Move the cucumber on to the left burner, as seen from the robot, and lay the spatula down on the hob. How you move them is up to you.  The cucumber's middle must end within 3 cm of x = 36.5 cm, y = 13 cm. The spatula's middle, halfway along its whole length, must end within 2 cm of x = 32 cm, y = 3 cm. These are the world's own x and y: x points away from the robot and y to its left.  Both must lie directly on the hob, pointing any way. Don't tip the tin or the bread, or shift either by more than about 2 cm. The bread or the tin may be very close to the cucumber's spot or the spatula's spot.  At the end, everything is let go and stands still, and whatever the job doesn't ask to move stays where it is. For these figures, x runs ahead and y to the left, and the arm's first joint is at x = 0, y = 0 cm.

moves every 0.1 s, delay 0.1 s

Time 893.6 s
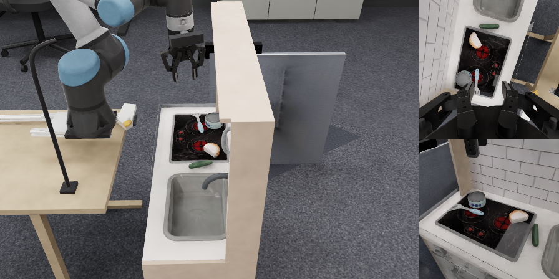C537 R479649516505600500403505476045

R527594535502505498484
R526586527501502499491
R523579520501501500492
R515565513
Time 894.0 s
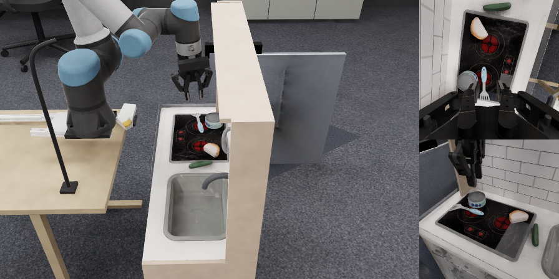C537 R486670523507600501402507479029

R509554507
R503537504
R500524502
R498514502
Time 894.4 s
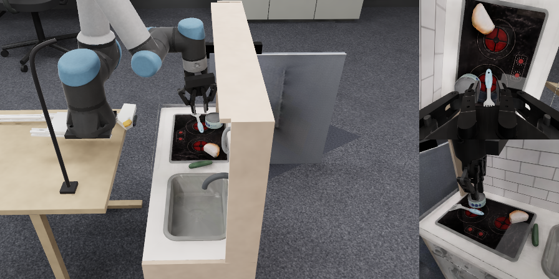C537 R489682525507600502402507479029

R497508501
R497504501
R497503501
R497502501
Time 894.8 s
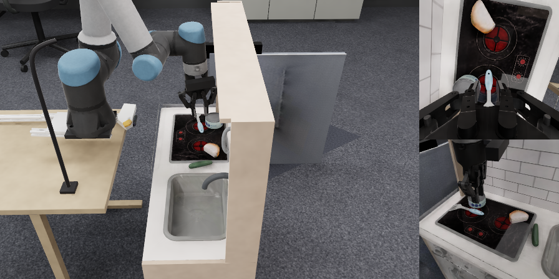C537 R489683525507600502402507479029

R498501501
hold
hold
hold
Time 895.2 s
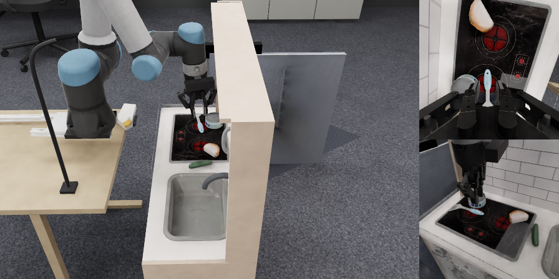C537 R488684525506600502402506480029

hold
R501509500
R502519500501500500500
R503530500502499500500
R503537501
R503537501
R502535501
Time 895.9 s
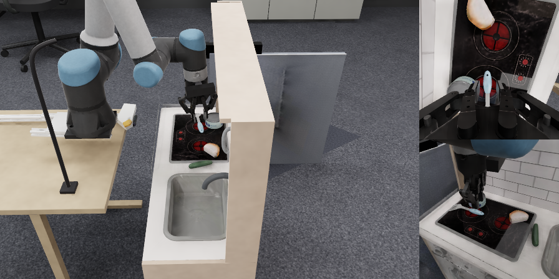C537 R489691525506600503402507479029

R502528500
R501521500
R501513500
R501507499
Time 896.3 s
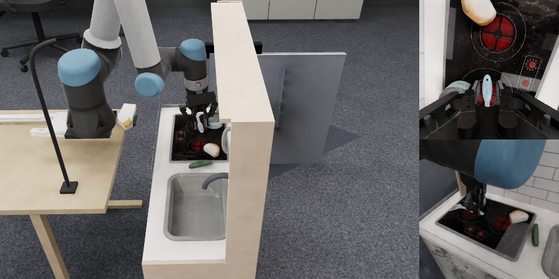C537 R489697526506600504402507479029

R501503499501500500471
R501500499501500500471
R501499499500500500471
hold
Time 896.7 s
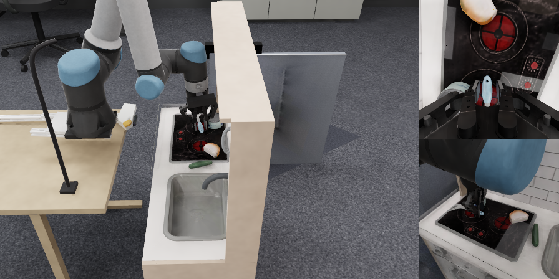C537 R489698526506600504402507479017

R500499500500500500483
R500499500500500500483
R499488496500501500483
R498478493
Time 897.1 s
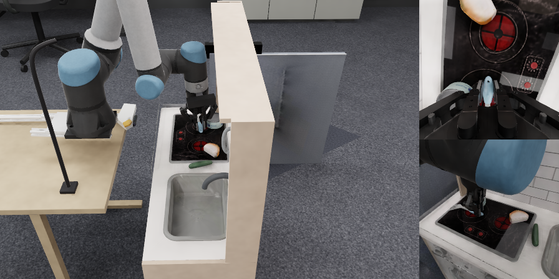C537 R489698526506600504402507479017

R493471473500505500490
R488468454500509500490
R484476439500512500490
R482484429500514500490
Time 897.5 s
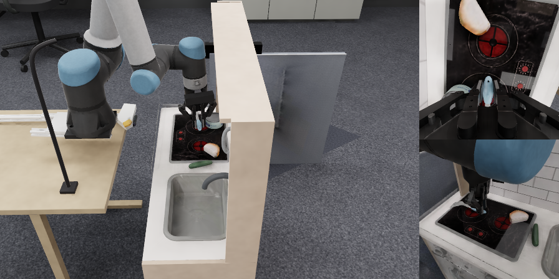C537 R488692520506600504402506482017

R482497432500514499490
R484507436500513499490
R488516453500510499490
R492523467500507499490
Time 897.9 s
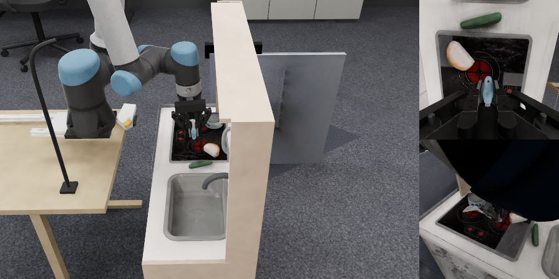C537 R483691504506600504400507494017

R496522481500504500490
R498520490
R499514495500501500517
R500509498500500500517
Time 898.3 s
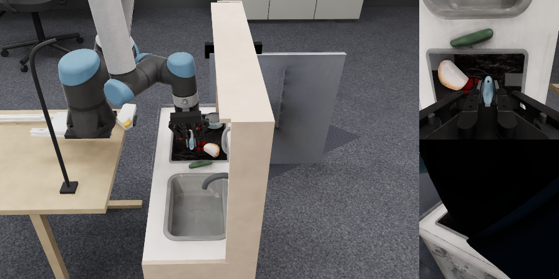C537 R482696498507600503400507498017

R500505499500500500517
R500503499500500500517
R500502499500500500512
hold
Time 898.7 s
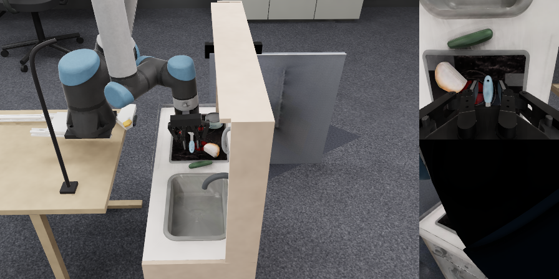C537 R482697498507600503400507498034

hold
hold
hold
R500488500
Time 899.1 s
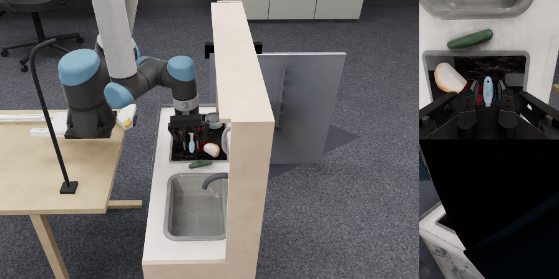C537 R482697498507600503400507498034

R499476499500498500500
R499468494499485500512
R501463488497472500512
R502466483496458499512
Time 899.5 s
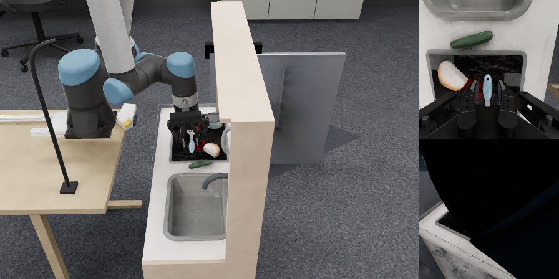C537 R482692497506600504401507492034

R503470479495448499512
R504475476494441499500
R504479475494438500500
R505483474494436500500
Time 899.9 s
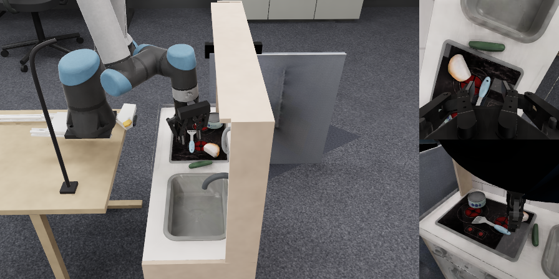C537 R482686492506600502414506450046

R505486474494435501500
R505489473494435501500
R505492473494435501500
R505495474495436501500
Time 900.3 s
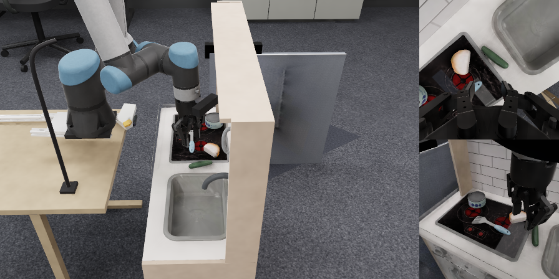C537 R483683486504600501452502412046

R505497474495437501500
R505500477496443502500
R504501479496449502500
R504504483497460502500
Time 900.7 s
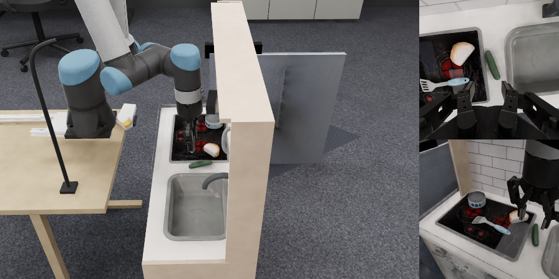C537 R484683481503600499501499400046

R503505486497468501500
R502504490498479501500
R502503493499487500500
R501501496499493500500
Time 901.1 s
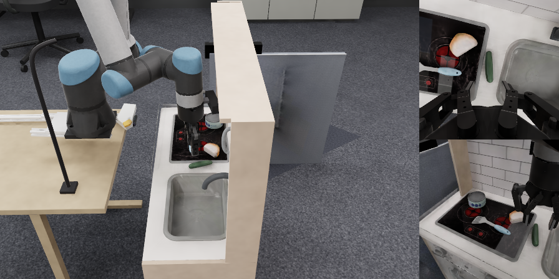C537 R484684478503600498526497403046

R501500497500497500500
R501499498
hold
hold
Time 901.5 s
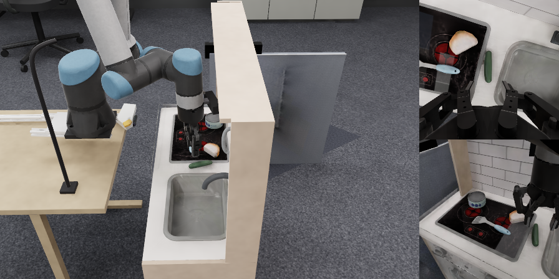C537 R484684477503600498529497404046

hold
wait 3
R501509500
R501519500
R501530500
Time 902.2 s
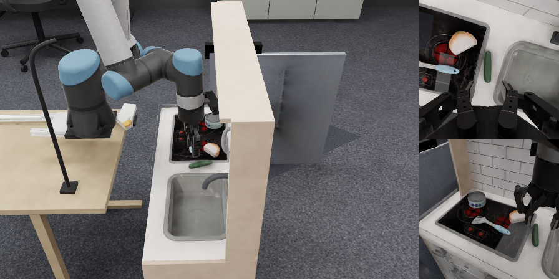C537 R485685477503600498529497404046

R501538500
R500539501
R500536501
R499529502
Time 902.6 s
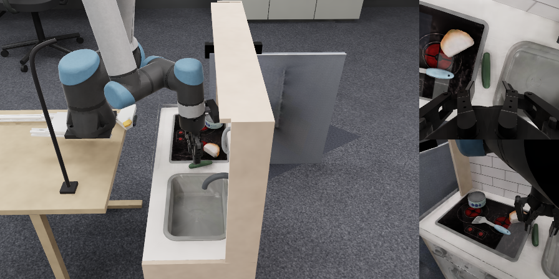C537 R485693476503600498528497404046

R499522502
R498515502
R498509502
R498504502500500500460
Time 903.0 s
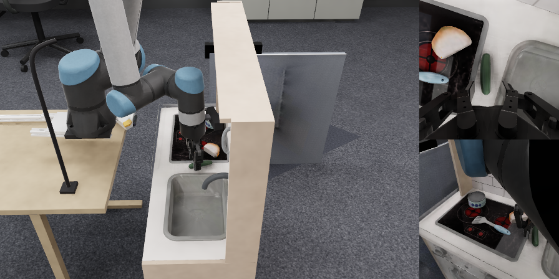C537 R486698476503600498528497404046

R498501502500500500460
R498500502500500500460
R498500502
R499500502500500501467
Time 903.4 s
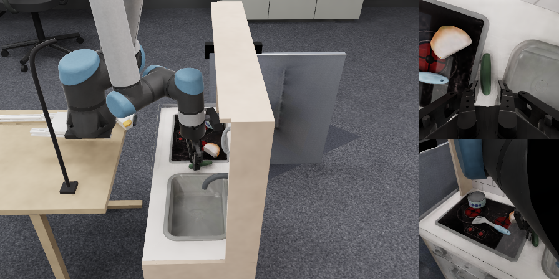C537 R486698476503600498528497404018

R499501502500500501482
R499501501500500501483
R499500501500500500483
R499500500500500500483
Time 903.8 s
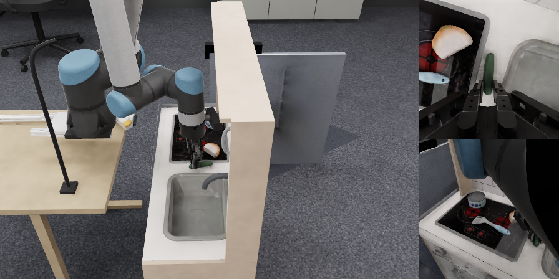C537 R485698477503600498528497404017

hold
R499490502500502500490
R499480505500503500490
R499475521500512499490
R499472537501521499490
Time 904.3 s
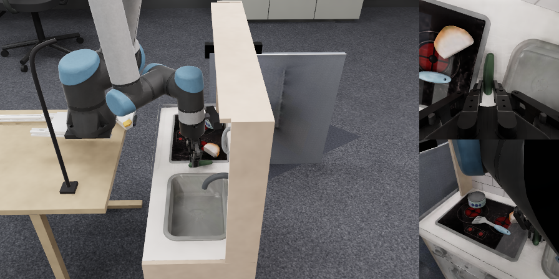C537 R485695478503600498526497404017

R499476553501530498490
R499479565502537498490
R499485572502541498490
R499488576502544498490
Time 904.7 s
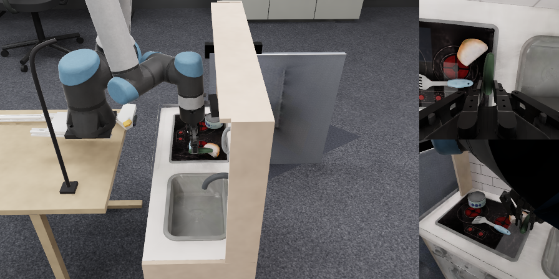C537 R485690491503600498501498400017

R499492578502545498490
R499495579502545498490
R499498579503545498490
R499501578503545497490
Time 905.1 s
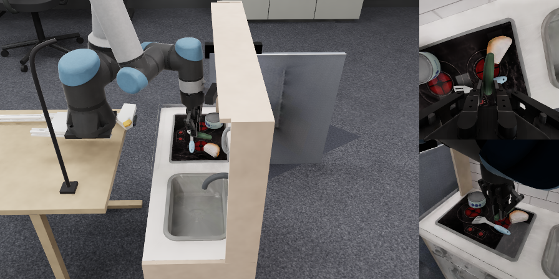C537 R485688510504600498464500407017

R500503573503542498490
R500506568502539498490
R500509560502534498490
R500512553502530498490
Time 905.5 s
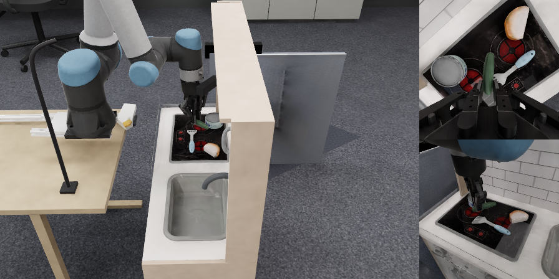C537 R485689527505600498434502425017

R501517539501522499490
R502522527501516499490
R502521516501509499490
R502519508501505500490
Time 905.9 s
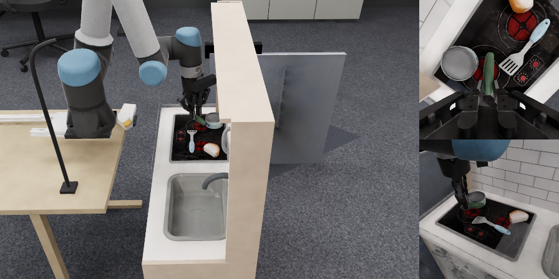C537 R485693536506600498422504438017

R502514504500503500515
R502509502500501500515
R502506501500501500515
R502503501500500500515
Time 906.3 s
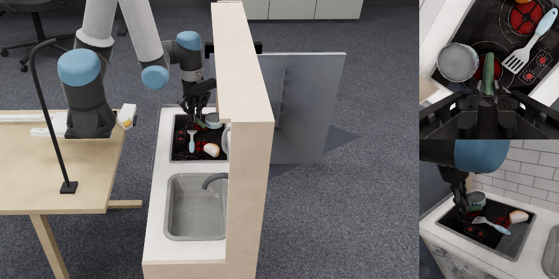C537 R485696537506600498421504439021

R501502500500500500510
hold
hold
hold
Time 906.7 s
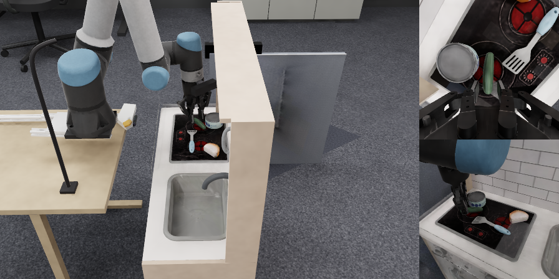C537 R485697537506600498421504439032

R500490500
R499480500
R494463497500500501540
R489448494501500502540
R483443490501500503540
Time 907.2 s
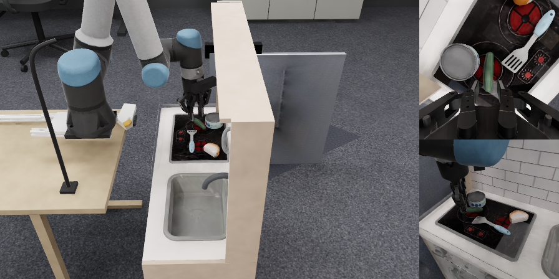C537 R485693537505600498421503439032

R478443486501500504540
R477452485501500504540
R477461485501500504526
R483474489501500503514
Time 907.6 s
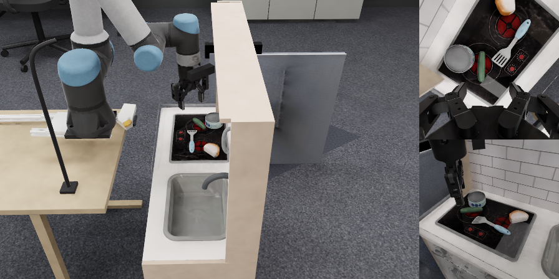C537 R480678533502600499420501439071

R488484493501500502513
R492491496
R495496499
R496498500
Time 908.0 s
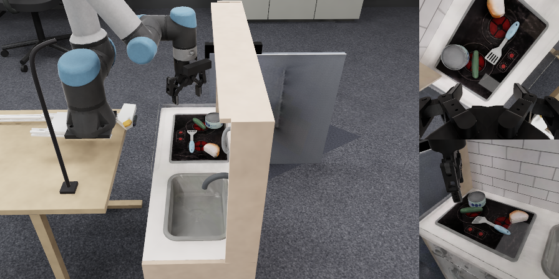C537 R478674532501600500420500439085

R497499500
R498500500
hold
hold
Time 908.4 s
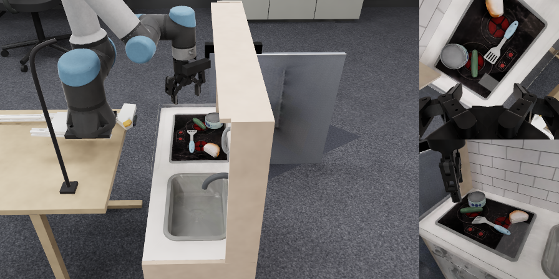C537 R477674532500600500420500439085

hold
hold
hold
hold
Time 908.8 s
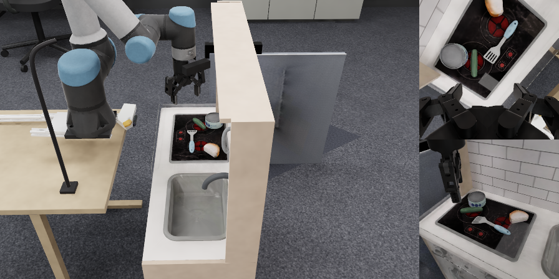C537 R477674532500600500420500439085

hold
hold
hold
hold
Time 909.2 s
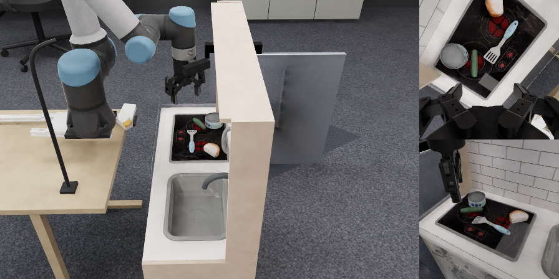C537 R477674532500600500420500439085

hold
hold
hold
hold
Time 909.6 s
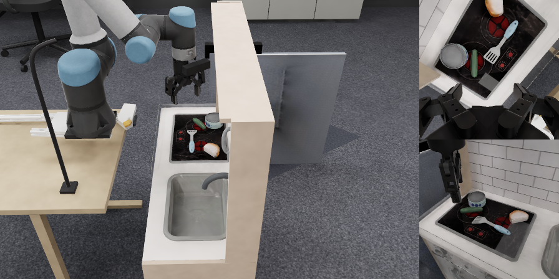C537 R477674532500600500420500439085

done
